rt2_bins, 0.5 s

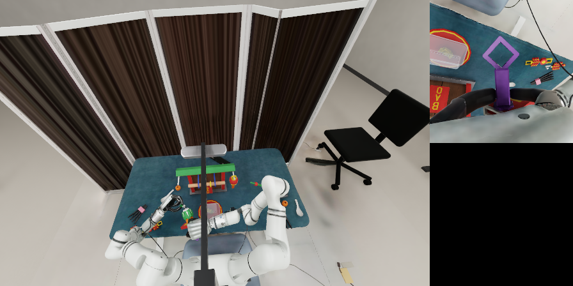R 180 106 318, 33 33 -89, -43 89 17, 15, tips 3 106 104, -9 121 136, -14 82 80, -29 82 69, -48 84 66. L 303 173 319, -48 -82 31, 87 -40 30, 11, tips -6 101 104, 13 111 134, 14 82 76, 29 81 63, 47 85 58. Camera -106 -20 1255, 69 -2 -73, -7 -100 -4

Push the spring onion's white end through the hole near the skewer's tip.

0 128 128 128 128 128 128 255 128 128 128 128 128 128 128 128 128 128 128 128 128 128 128 126 126 132 128 128 128 255 128 128 128 128 128 128 128 128 128 128 128 128 128 128 128
